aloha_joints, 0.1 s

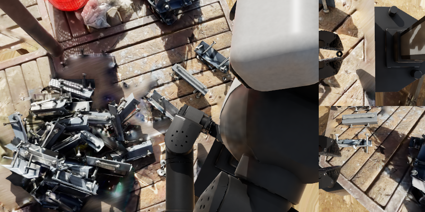R joints -28 -93 82 -105 -110 29 11, 157 -361 118, 4 50 -86, -18 -85 -50, 18. L joints -5 35 -62 -110 -70 -27 -80, 96 53 44, -15 -4 -99, 2 100 -5, 12. Camera 171 210 1165, 7 -15 -99, -90 -45 0
[-0.090, 0.603, -1.087, -1.919, -1.229, -0.474, -1.397, 0.13, -0.494, -1.621, 1.437, -1.833, -1.916, 0.514, 0.199, 0.19]

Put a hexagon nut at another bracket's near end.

[-0.097, 0.500, -1.103, -1.864, -1.249, -0.449, -1.423, 0.00, -0.494, -1.621, 1.437, -1.833, -1.916, 0.514, 0.199, 0.19]
